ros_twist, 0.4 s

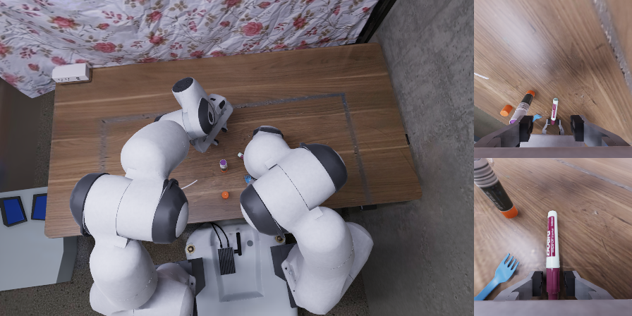R 373 -144 16, 31 31 -90, 70 -71 1, 26. L 487 -5 140, -26 -31 -91, 76 -65 0, 45. Camera 75 -7 1195, 29 -4 -96, -15 -99 0

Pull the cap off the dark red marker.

right_twist: {linear: {x: 0.000, y: 0.000, z: 0.001}, angular: {x: 0.00, y: 0.00, z: 0.00}}
right_gripper: {position: 0.009}
left_twist: {linear: {x: 0.000, y: 0.000, z: 0.000}, angular: {x: 0.00, y: 0.00, z: 0.00}}
left_gripper: {position: 0.045}
